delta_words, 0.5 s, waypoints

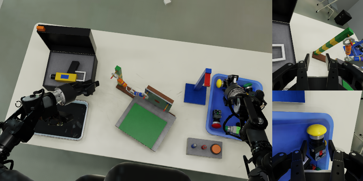R 402 1108 384, 6 82 57, 12 -58 81, 45. L -175 1010 360, 65 55 52, 75 -55 -36, 42. Camera 1154, 0 95 31, 100 0 0

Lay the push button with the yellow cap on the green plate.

R left 1 down 21 away 17 tipaway 0 close 4 L left 99 down 15 away 67 tipnear 1 cw 1 tipleft 32 open 8
